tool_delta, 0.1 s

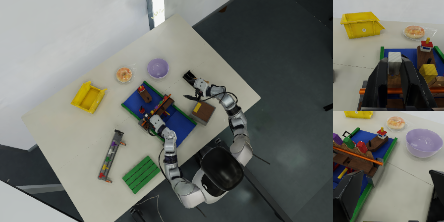R 112 1045 449, -86 42 30, 32 -2 95, 82. L -108 1087 314, -73 17 67, 68 3 73, 12. Camera 1215, 0 95 30, 100 0 0

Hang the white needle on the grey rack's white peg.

R500500500 L548495487501496499488
